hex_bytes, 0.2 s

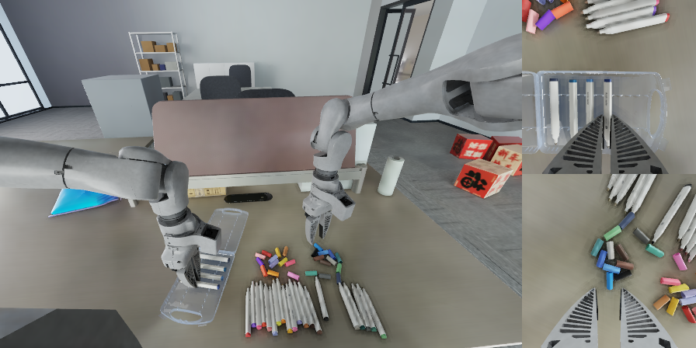R 175 532 500, 0 100 0, -86 0 -51, 40. L -192 546 356, 0 100 0, -16 0 -99, 11. Base. Camera 568, -1 50 87, 100 1 0

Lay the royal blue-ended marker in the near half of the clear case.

7FA80E7FA800800800AB6800800800800800800FFF800800800
